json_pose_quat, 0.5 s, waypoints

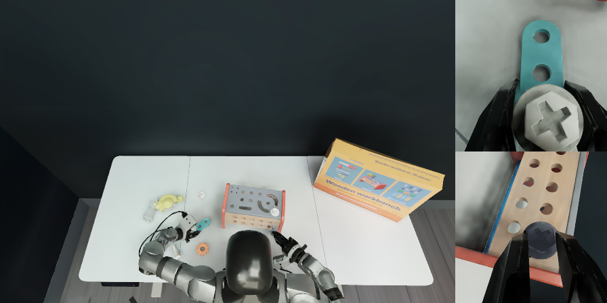R 212 -104 130, 70 64 -30, 19 23 95, 21. L 267 217 12, 46 -57 -68, -76 -65 3, 34. Camera -118 45 1172, 57 4 -82, 4 -100 -2
{"right": {"position": [0.212, -0.104, 0.130], "rotation": [0.249, 0.310, 0.745, 0.536], "gripper": 0.021}, "left": {"position": [0.267, 0.217, 0.012], "rotation": [0.181, 0.836, -0.377, 0.356], "gripper": 0.034}}

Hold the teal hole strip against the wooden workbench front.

{"right": {"position": [0.211, -0.105, 0.129], "rotation": [0.247, 0.310, 0.745, 0.536], "gripper": 0.000}, "left": {"position": [0.270, 0.219, 0.060], "rotation": [0.176, 0.833, -0.377, 0.364], "gripper": 0.000}}
